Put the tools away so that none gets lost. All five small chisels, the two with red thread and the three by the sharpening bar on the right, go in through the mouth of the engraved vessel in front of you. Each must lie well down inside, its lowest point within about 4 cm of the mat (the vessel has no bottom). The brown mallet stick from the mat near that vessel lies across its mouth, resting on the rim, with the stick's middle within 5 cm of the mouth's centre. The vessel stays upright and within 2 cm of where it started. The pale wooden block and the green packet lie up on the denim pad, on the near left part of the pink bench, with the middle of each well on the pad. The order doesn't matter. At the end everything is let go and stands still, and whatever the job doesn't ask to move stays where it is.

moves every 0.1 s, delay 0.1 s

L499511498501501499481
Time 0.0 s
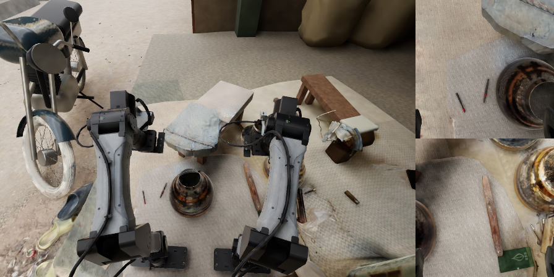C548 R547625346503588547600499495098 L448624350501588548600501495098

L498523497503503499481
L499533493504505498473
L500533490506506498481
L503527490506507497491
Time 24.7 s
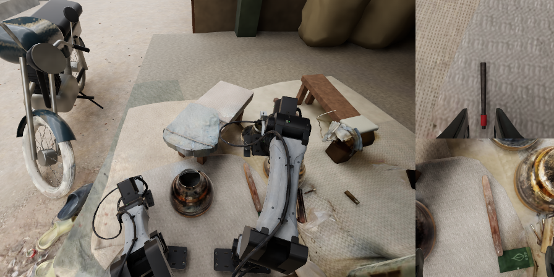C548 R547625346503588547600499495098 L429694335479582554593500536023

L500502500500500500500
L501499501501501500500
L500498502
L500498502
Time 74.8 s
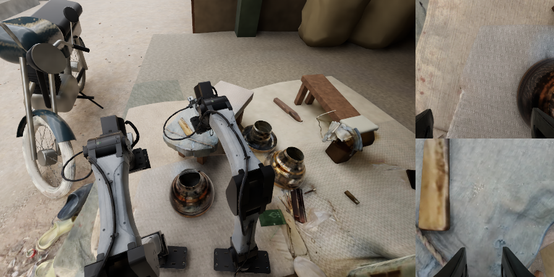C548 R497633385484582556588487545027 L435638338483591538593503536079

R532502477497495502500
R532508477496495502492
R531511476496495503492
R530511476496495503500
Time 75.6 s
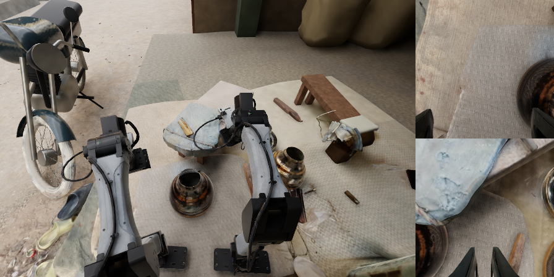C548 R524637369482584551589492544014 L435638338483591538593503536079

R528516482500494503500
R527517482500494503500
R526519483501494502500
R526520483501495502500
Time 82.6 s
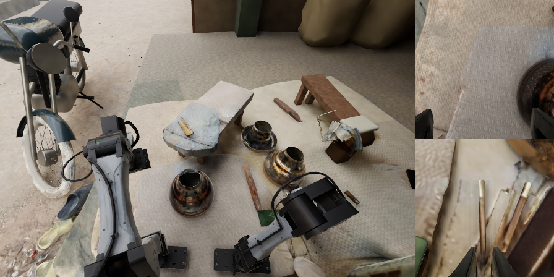C548 R592703328477582553589497545014 L435638338483591538593503536079

R499502504
R499501504
R499501503
R499501503
R499501503
R499501504
R499501504
R499501503
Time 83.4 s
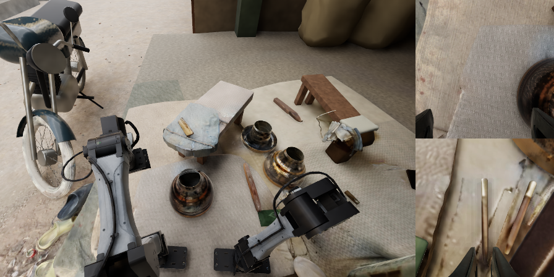C548 R592703328476582553589497546014 L435638338483591538593503536079

R499501503
R499501503
R499501503
R499501503
R499501502
hold
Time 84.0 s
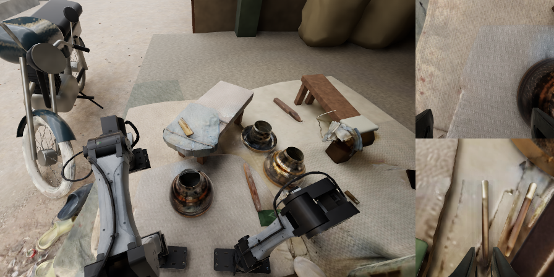C548 R592704328475581553589497546014 L435638338483591538593503536079

hold
hold
hold
R501502501
R501504501
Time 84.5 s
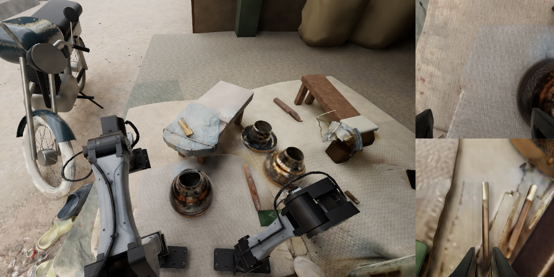C548 R592704328475581554589497546014 L435638338483591538593503536079

R501508500
R500510500
R499510500
R497508499
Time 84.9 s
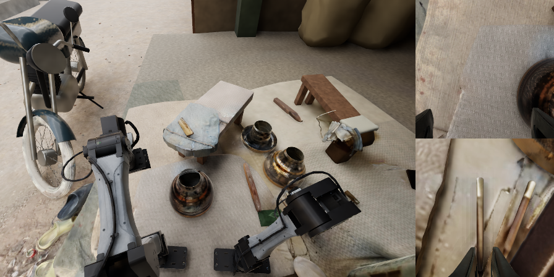C548 R593706329476581554589496546014 L435638338483591538593503536079

R495508496498500501500
R494510494496500502500
R493510494496500502491
R493510494496500502491
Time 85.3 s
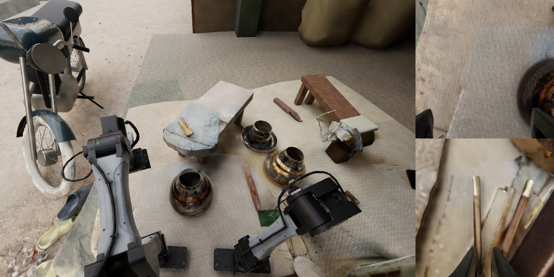C548 R593707329476580555589495546007 L435638338483591538593503536079

R493510493496500502500
R493509493496500502500
R493510493496500502500
R493510493496500502500
R498497497498500500506
R502485500500500498500
R503478500
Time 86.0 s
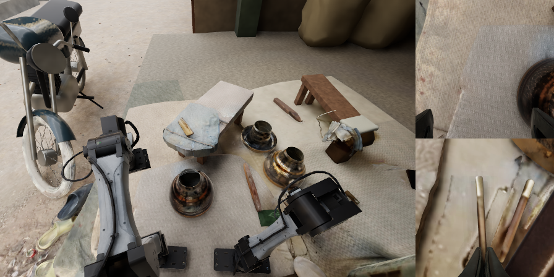C548 R593707329476580555589495546005 L435638338483591538593503536079

R504471501
R507468502501500495500
R507470501501500495500
R505477501500500496500
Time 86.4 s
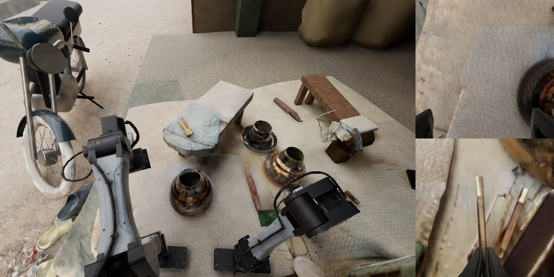C548 R593700329476580555589496546005 L435638338483591538593503536079

R504482501500500497500
R502488500
R501492499500500498500
R499495499
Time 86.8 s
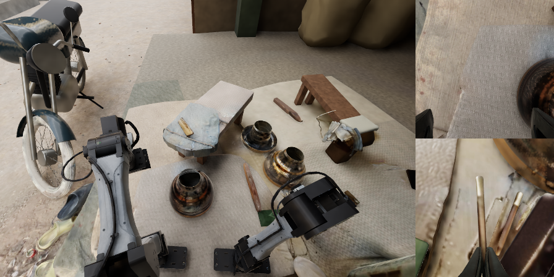C548 R593699329476580555589496546005 L435638338483591538593503536079

R497497498499500499500
R495499497499500500500
R495499497
R495499497
R496498498
R496498497
R496498497
R496498498
R496498498
R496498498
R496498497
R496498498
R496498498
R496498498
R496498498
R496498498
R496498498
R497498498
R499497499
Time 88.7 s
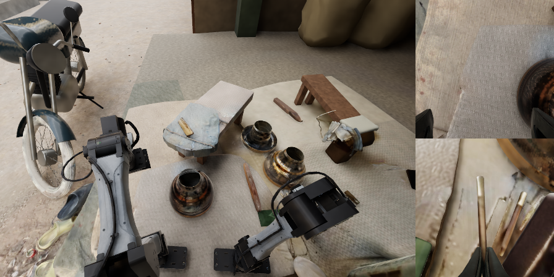C548 R592699329475580554589497546005 L435638338483591538593503536079

R500497499
R500498499
R500498499
R500498499
R500498499
R500497499
R501498499
hold
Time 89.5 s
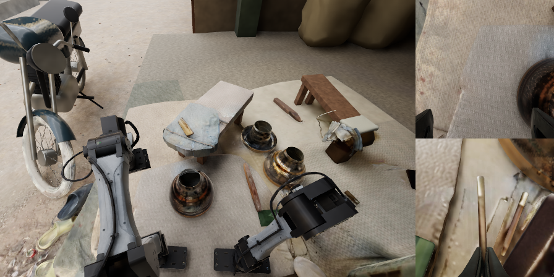C548 R592699329475580554589496546005 L435638338483591538593503536079

hold
hold
R495479503498498497500
R489459506496496494500
R479456507495495493500
